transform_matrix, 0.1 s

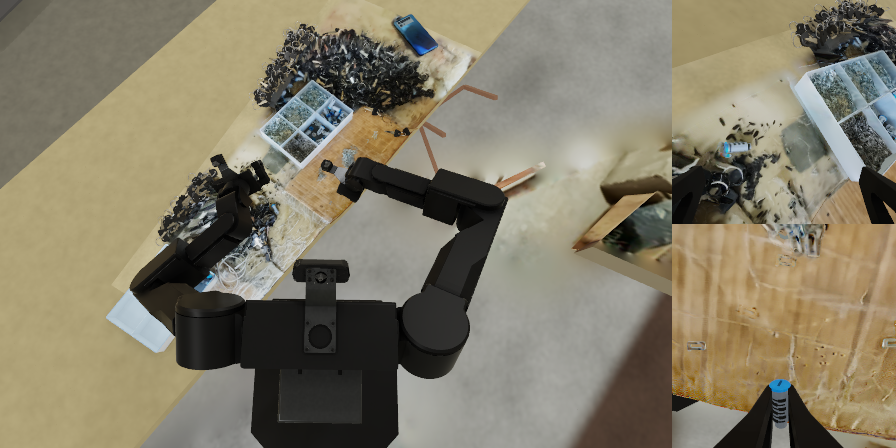R 436 -60 21, 8 18 -98, 90 -44 -1, 9. L 449 232 120, 81 0 -59, 28 -88 39, 99. Camera -31 -21 1194, 29 0 -96, 2 -100 1
right matrix: 0.436 0.896 0.083 0.436 0.878 -0.444 0.179 -0.060 0.197 -0.006 -0.980 0.021; gripper: 0.009
left matrix: 0.516 0.282 0.809 0.449 0.480 -0.877 -0.001 0.232 0.709 0.389 -0.588 0.120; gripper: 0.099

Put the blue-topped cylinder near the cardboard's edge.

right matrix: 0.426 0.900 0.091 0.437 0.881 -0.436 0.185 -0.056 0.206 0.002 -0.979 0.019; gripper: 0.000
